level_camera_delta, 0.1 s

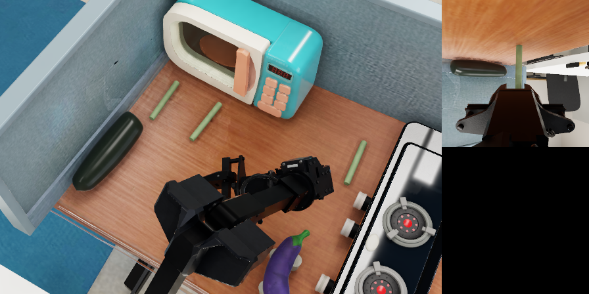R -22 784 360, -92 38 3, -2 2 -100, 24. Camera 857, 0 87 49, 100 0 0

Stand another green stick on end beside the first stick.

R506487509506494488503
